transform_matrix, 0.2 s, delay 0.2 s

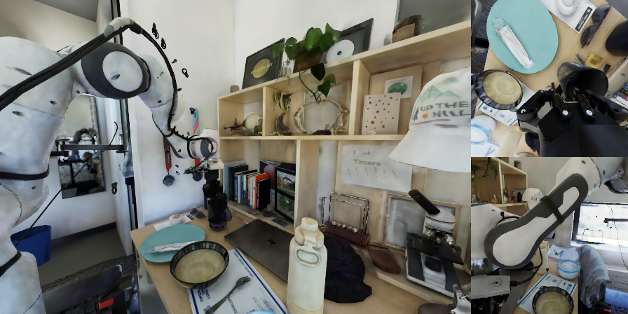R 581 180 171, -1 -1 -100, 87 49 -1, 36. Camera 161 -484 482, 65 75 -12, 76 -65 -1
matrix: -0.495 0.869 -0.009 0.581 0.869 0.494 -0.007 0.180 -0.002 -0.012 -1.000 0.171; gripper: 0.036

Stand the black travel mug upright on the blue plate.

matrix: -0.492 0.870 -0.002 0.587 0.870 0.492 -0.001 0.186 0.000 -0.003 -1.000 0.164
